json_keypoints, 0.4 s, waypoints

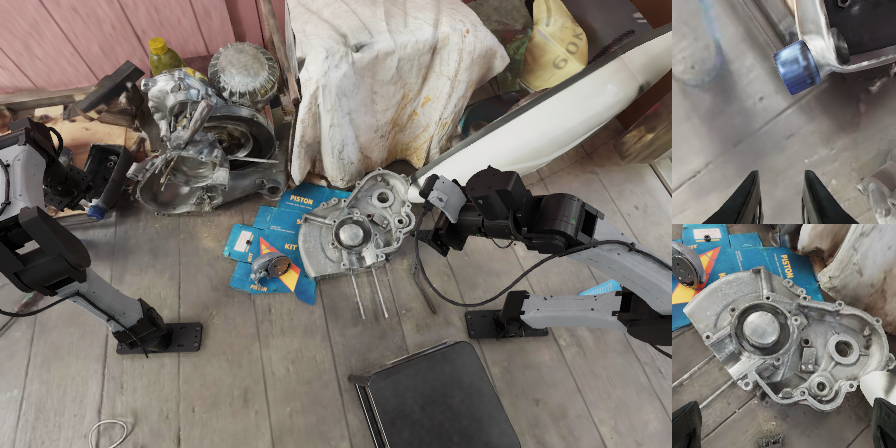R 165 -183 301, 45 57 -69, 86 -50 14, 85. L 308 616 152, 6 16 -98, 88 -47 -3, 23. Camera -156 15 936, 44 -3 -90, -4 -100 1
{"right": {"points": [111.7, -251.4, 383.7, 120.4, -156.6, 293.7, 210.4, -209.0, 308.6]}, "left": {"points": [301.3, 595.8, 269.7, 326.9, 605.5, 150.9, 289.2, 625.6, 152.1]}}

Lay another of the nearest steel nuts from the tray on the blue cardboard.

{"right": {"points": [111.8, -251.1, 383.6, 120.4, -156.5, 293.4, 210.2, -208.7, 308.3]}, "left": {"points": [409.8, 643.2, 220.0, 428.4, 671.0, 102.8, 386.2, 675.6, 104.9]}}
